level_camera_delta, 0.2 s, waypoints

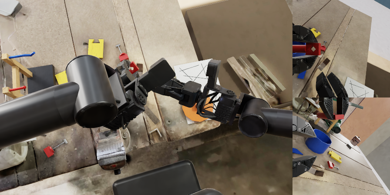R 22 781 260, -88 25 41, 46 68 56, 45. L -48 690 264, 0 76 65, 59 53 -61, 30. Camera 890, 0 97 25, 100 0 0

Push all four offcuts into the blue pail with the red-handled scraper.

R500500500500500500501 L517512517504486488470
